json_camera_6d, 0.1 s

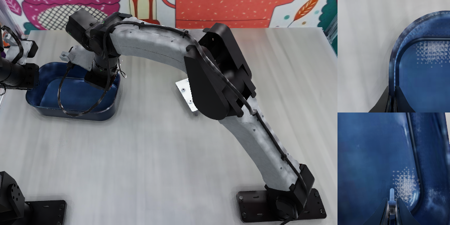R -195 -86 728, -33 31 89, 29 -87 41, 9. L -387 -88 734, 5 9 99, 100 5 -6, 4. Camera 636, 3 -53 -85
{"right": {"position": [-0.195, -0.086, 0.728], "rotation": [-0.897, -0.396, -0.197, 0.292, -0.865, 0.407], "gripper": 0.009}, "left": {"position": [-0.387, -0.088, 0.734], "rotation": [0.058, -0.995, 0.085, 0.997, 0.053, -0.058], "gripper": 0.004}}

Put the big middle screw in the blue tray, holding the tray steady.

{"right": {"position": [-0.193, -0.072, 0.752], "rotation": [-0.908, -0.350, -0.232, 0.243, -0.888, 0.391], "gripper": 0.000}, "left": {"position": [-0.387, -0.088, 0.734], "rotation": [0.059, -0.995, 0.085, 0.997, 0.054, -0.058], "gripper": 0.001}}
